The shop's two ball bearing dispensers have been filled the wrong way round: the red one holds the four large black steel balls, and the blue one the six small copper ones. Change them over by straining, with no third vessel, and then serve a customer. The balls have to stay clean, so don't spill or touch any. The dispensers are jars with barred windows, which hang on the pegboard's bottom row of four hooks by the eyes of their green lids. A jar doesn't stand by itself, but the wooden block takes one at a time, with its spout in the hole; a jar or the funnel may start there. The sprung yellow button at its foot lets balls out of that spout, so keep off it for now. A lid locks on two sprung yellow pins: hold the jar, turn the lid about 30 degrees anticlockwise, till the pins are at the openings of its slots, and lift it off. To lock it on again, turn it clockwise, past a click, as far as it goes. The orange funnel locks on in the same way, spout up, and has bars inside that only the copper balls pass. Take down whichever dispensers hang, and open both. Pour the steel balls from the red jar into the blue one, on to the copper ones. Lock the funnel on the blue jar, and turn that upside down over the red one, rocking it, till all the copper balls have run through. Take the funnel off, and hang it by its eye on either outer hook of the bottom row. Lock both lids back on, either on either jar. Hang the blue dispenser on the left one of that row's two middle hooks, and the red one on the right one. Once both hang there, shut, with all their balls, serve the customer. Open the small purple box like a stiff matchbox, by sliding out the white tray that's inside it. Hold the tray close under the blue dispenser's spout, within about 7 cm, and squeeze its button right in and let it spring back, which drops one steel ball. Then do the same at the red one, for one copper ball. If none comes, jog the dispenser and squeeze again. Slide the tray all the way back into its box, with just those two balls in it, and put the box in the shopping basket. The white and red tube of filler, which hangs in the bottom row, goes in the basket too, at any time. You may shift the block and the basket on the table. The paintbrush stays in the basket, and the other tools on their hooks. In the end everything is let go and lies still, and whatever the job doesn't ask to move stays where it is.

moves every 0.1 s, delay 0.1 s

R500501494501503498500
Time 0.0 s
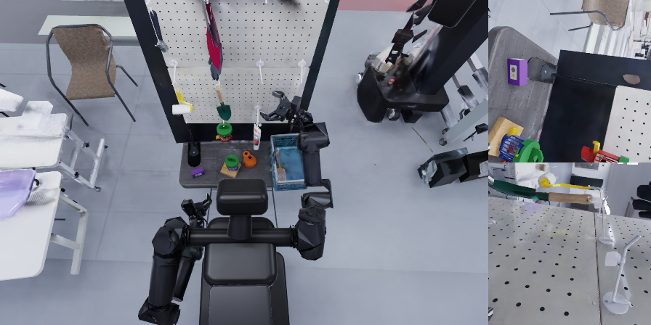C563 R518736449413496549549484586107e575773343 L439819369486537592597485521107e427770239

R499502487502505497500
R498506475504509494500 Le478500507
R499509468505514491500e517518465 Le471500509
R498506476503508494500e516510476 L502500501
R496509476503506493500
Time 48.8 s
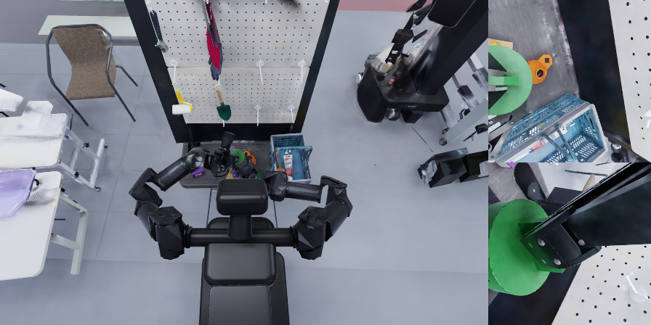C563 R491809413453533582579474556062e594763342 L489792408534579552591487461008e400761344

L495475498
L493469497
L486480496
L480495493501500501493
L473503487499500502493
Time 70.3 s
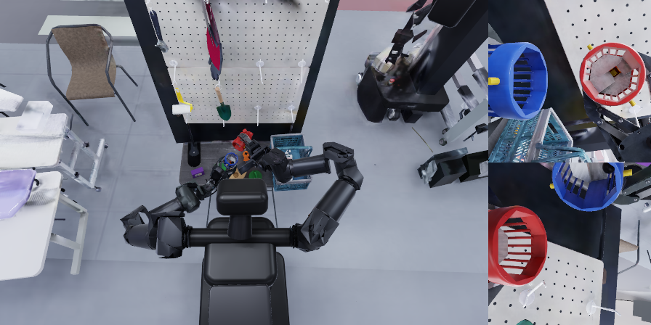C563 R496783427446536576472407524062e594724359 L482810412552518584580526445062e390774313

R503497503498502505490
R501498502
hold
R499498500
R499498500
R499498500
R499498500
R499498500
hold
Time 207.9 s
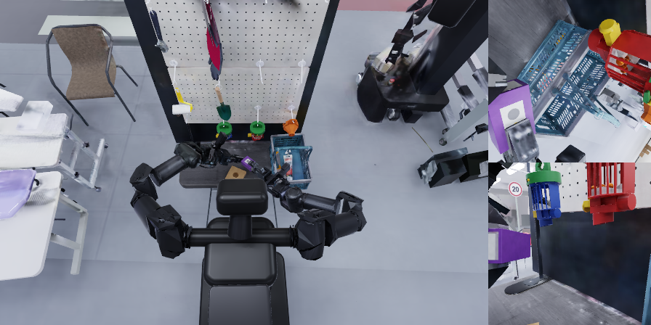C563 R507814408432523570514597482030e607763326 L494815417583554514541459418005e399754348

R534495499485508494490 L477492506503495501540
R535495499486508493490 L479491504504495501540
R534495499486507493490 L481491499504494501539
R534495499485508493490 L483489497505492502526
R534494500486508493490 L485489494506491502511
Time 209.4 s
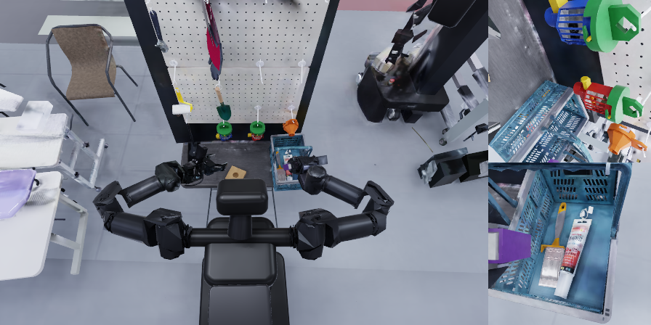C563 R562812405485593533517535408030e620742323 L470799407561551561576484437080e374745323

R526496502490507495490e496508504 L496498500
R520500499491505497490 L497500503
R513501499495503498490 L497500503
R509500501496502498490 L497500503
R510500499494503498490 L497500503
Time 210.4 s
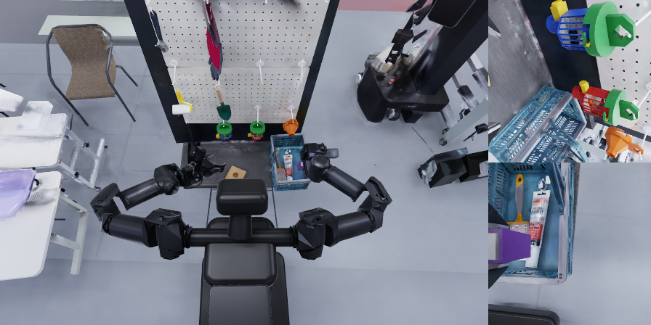C563 R576810405498599514508514401030e618743327 L469799406561550562576485437080e373744321

R508501499496501499490
R504501500
hold
hold
hold
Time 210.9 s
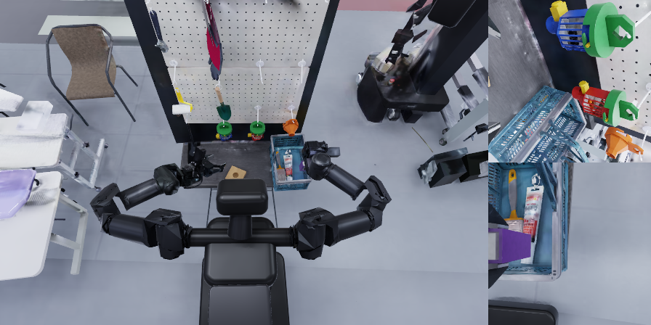C563 R578810405499599510507511401030e618743328 L469799407561550562577485437080e373744321

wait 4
R502508502
R503515504
R504526506
R503534509
R503532508
R502531507
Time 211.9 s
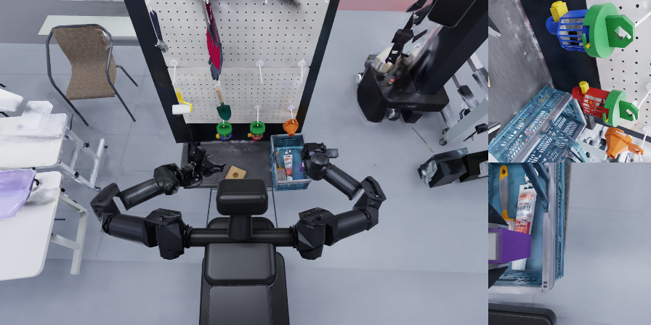C563 R579822409499599510508510401030e614748330 L469799407560550562577485437080e373744321

R501534508
R500535506
R500535504e486521503
R501536503e485522502
R500536501
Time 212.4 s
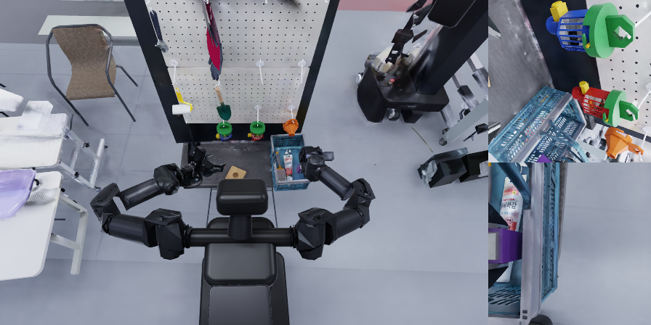C563 R579839413499599511508511401030e608755333 L469799407560550562577485437080e373744321

R500536502
R500537502
R500529500
R501524499
R501524502
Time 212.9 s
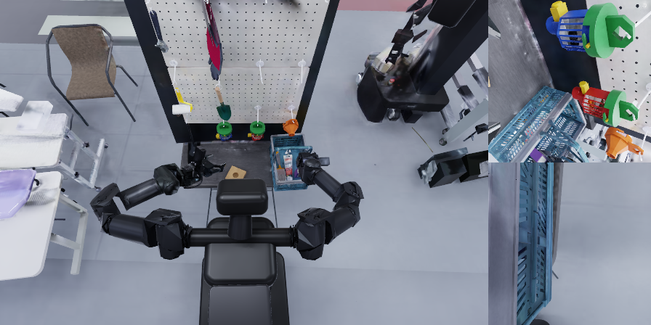C563 R579853414499599510507510401030e602762335 L469799407560550562577485437080e373744321

R501517499500501499516
R501507498500501499516e496506498
R501501499500500500514
R499501499
hold
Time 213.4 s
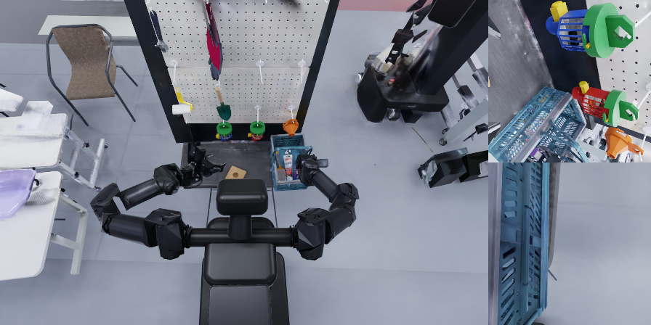C563 R579858415499599511507511401045e599764335 L469799407560550562577485437080e373744321

hold
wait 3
R500492498
R500482497
R501464497
R501452496
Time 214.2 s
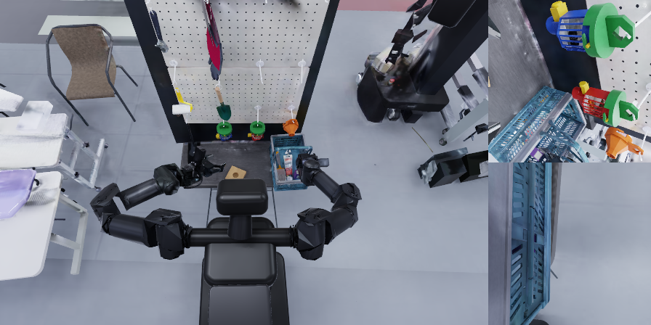C563 R579851413499600509507509401045e603761334 L469799407560550562577485437080e373744321

R501445497
R501443497
R499443494
R498444491
R498445486502500500535
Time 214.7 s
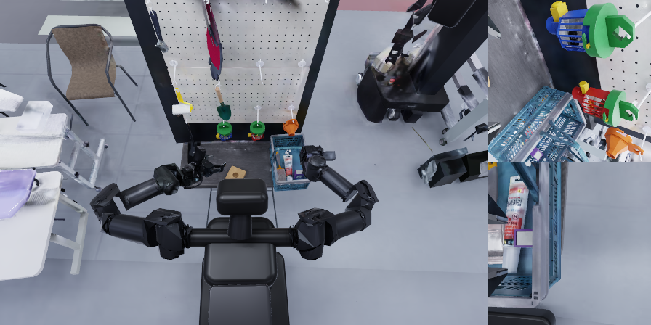C563 R579827409499600509507509401045e612753330 L469799407560550562577485437080e373744321

R500446483502500500535
R500468490501500499523
R501488499501500499506
hold
hold
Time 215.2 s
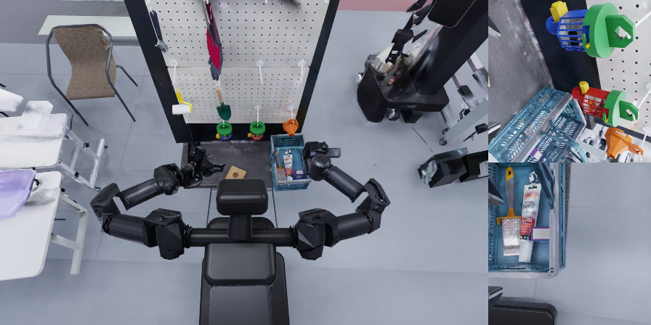C563 R579811404500599510507510401080e618745326 L469799407560550562577485437080e373744321

hold
hold
hold
hold
hold
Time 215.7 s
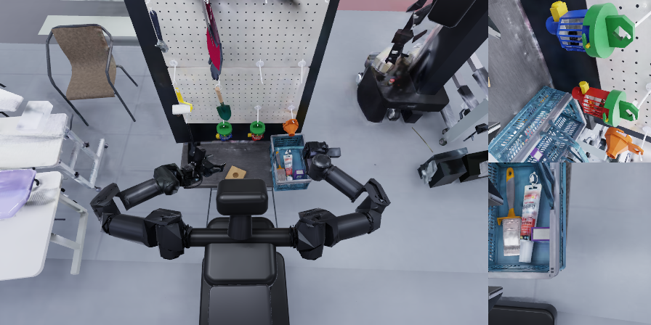C563 R579810404500599510507510401080e618745326 L469799407560550562577485437080e373744321

hold
hold
hold
hold
hold
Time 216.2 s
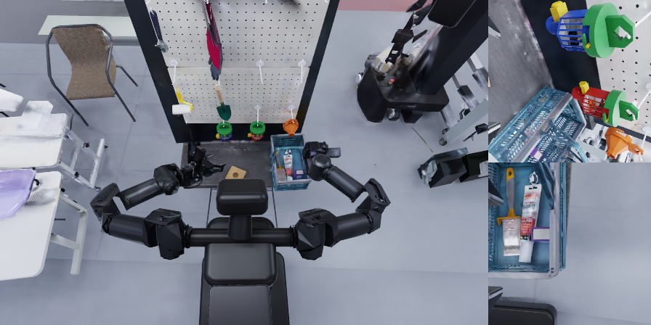C563 R579810404500599510507510401080e618745326 L469799407560550562577485437080e373744321

done
